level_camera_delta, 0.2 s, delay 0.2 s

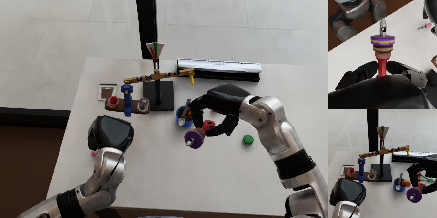R 84 570 281, -40 86 -33, -76 -10 64, 14, tips -12 68 124, -12 90 121, -48 37 56. L -137 640 272, -24 97 8, 30 0 95, 34, tips 23 64 122, 27 107 128, 51 42 48. Camera 709, -1 86 50, 100 1 0

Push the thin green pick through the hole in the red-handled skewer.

R500500500500500500486t500500500i500500500 L464521502500500500497t500499500i500501500m500500500
